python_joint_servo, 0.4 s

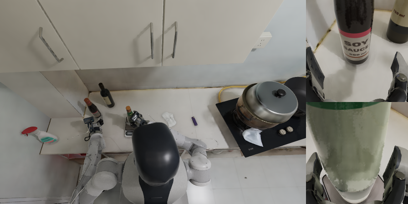R joints -55 -70 28 -111 -53 12 34, 408 171 126, 53 82 -19, 84 -54 0, 94. L joints 122 -54 -103 -121 52 23 -11, 438 450 90, 96 25 -15, 26 -97 0, 103. Camera -102 -12 1220, 50 0 -86, -3 -100 -2
right.servo_j([-0.965, -1.226, 0.488, -1.939, -0.920, 0.218, 0.586])
right.gripper.move(0.094)
left.servo_j([2.138, -0.948, -1.791, -2.113, 0.905, 0.396, -0.190])
left.gripper.move(0.103)

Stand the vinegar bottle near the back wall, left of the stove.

right.servo_j([-0.969, -1.224, 0.486, -1.936, -0.919, 0.216, 0.587])
right.gripper.move(0.096)
left.servo_j([2.136, -0.948, -1.790, -2.112, 0.906, 0.398, -0.189])
left.gripper.move(0.104)
